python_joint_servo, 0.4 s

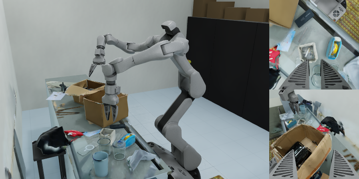R joints -18 -67 -14 -113 27 -57 71, 539 -200 322, 29 60 -74, 91 -42 0, 119. L joints -56 50 125 -77 -7 -22 -67, 569 302 179, 2 -2 -100, -70 71 -3, 37. Base. Camera 921 1648 885, -33 -88 -34, -93 36 0
right.servo_j([-0.315, -1.166, -0.243, -1.976, 0.474, -0.989, 1.244])
right.gripper.move(0.119)
left.servo_j([-0.970, 0.866, 2.187, -1.343, -0.121, -0.391, -1.161])
left.gripper.move(0.037)
base.move(0.000, 0.000, 0.000)

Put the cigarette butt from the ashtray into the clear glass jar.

left.servo_j([-0.795, 0.597, 2.135, -0.905, 0.057, -0.872, -1.007])
left.gripper.move(0.018)
